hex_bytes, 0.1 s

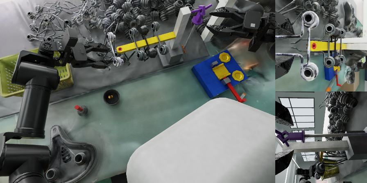R 276 592 464, -93 18 30, -31 -2 -95, 57. L -118 707 371, 81 52 25, 30 0 -95, 49. Camera 894, 0 96 29, 100 0 0

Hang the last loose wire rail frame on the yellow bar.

7FE7F57FC8008008005F0800800800800800800EB9
